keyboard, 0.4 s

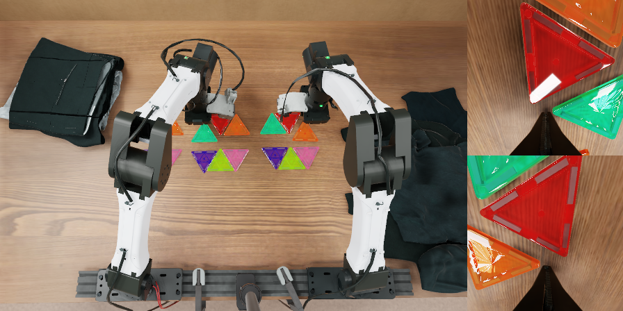R 212 886 416, 0 100 1, -3 -1 100, 2. L -91 886 413, 0 100 1, 2 1 -100, 3. Camera 899, 0 95 32, 100 0 0

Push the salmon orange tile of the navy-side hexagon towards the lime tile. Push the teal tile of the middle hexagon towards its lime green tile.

R> d1 s1 z2 L> a1 s10 x1
